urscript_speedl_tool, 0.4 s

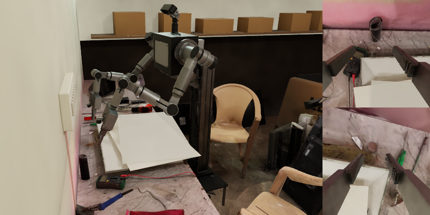R -479 754 1845, -17 98 -9, -45 0 89, 37. L -306 632 1265, -41 90 -10, -24 0 97, 62. Base. Camera 843, 0 34 94, 100 0 0

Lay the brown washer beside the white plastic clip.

speedl(in_tool([-0.137, 0.072, -0.194, -0.09, 0.20, 0.41]), a=5) # right
rq_move(154) # right
speedl(in_tool([0.000, 0.000, 0.000, 0.00, 0.00, 0.00]), a=5) # left
rq_move(82) # left
set_base([0.000, 0.000, 0.000])
